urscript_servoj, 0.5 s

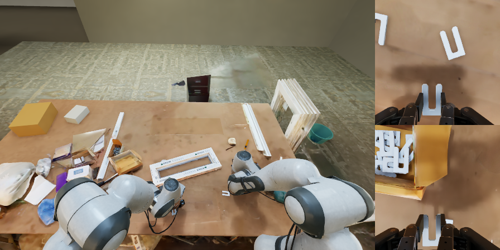R joints -25 3 32 -152 -16 153 112, 415 -300 83, -1 -10 -100, -100 1 1, 29. L joints -28 5 -12 -159 4 164 -59, 283 99 44, -1 0 -100, 24 -97 -1, 29. Camera -49 50 1151, 69 -4 -73, -3 -100 2
servoj([-0.4287, 0.0585, 0.5595, -2.6485, -0.2772, 2.6645, 1.9562]) # right
rq_move(173) # right
servoj([-0.4893, 0.0956, -0.2151, -2.7750, 0.0676, 2.8554, -1.0216]) # left
rq_move(172) # left

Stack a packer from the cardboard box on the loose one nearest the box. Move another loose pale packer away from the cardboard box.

servoj([-0.3607, 0.1750, 0.5227, -2.6650, -0.4907, 2.7521, 2.2034]) # right
rq_move(254) # right
servoj([-0.4298, 0.0030, -0.1949, -2.9357, -0.0318, 2.9355, -0.9075]) # left
rq_move(254) # left
